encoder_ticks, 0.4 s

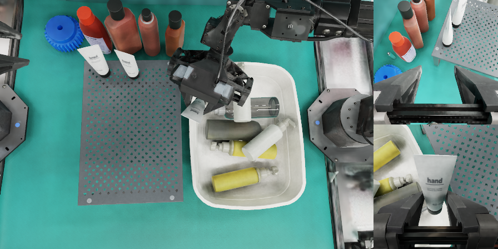R joints -16 7 8 33 73 -91, 6 -56 188, -48 21 -85, 40 92 0, 28. L joints 22 -58 47 -1 54 1, 80 261 278, 26 -68 -68, -93 -36 0, 46. Camera -127 -8 691, 18 -5 -98, 0 -100 5
1863,2124,2144,2424,2876,1007,28,2296,1385,2585,2036,2657,2058,46

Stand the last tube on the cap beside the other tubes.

1734,2202,2095,2647,2892,891,0,2296,1385,2585,2036,2657,2058,47
